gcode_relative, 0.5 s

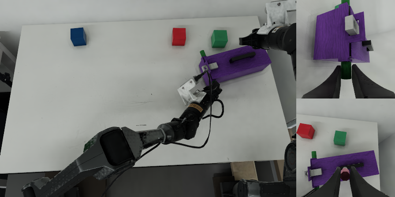R 426 -326 239, 59 2 -81, 8 -100 4, 13. L 350 -238 65, 75 -59 -30, 2 -43 90, 15. Camera 0 -1 853, 37 -1 -93, -3 -100 0

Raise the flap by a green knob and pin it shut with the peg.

T1 G91 G1 X-4.1 Y65.8 Z-19.9 A2.0 B4.8 C2.9 S0.0
T2 G91 G1 X0.1 Y0.9 Z0.1 A-0.1 B0.0 C0.1 S0.0
